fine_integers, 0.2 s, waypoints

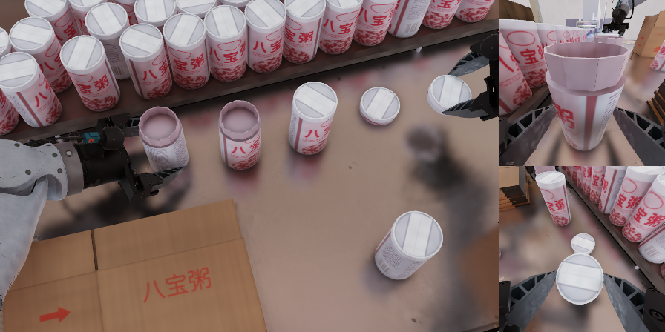R 475 -408 80, 28 54 -79, 89 -46 0, 64. L 528 40 30, 20 -89 -42, -98 -22 0, 82. Camera 113 26 797, 41 -12 -90, -28 -96 0
47550,-40775,8050,-23040,-13933,-7826,6388,52751,4045,2959,17129,-13741,10981,8179

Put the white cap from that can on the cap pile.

48165,-39520,7843,-23041,-13933,-7824,2350,52517,4762,3458,17138,-13758,10933,8232
